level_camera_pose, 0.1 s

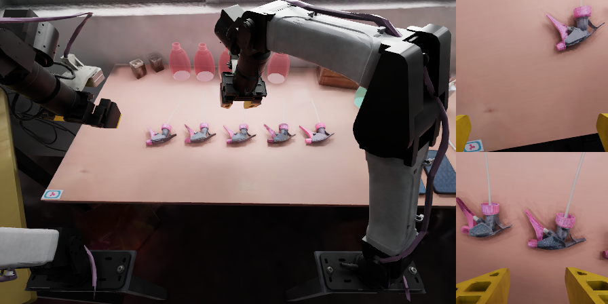R 25 412 458, -16 96 24, 98 13 14, 42. L -313 379 370, 7 93 35, 98 0 -18, 94. Camera 558, 0 81 59, 100 0 0
R506603364484596524598513514042 L422595342507593535598500482094

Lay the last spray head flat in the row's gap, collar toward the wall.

R512601364489595531599506516083
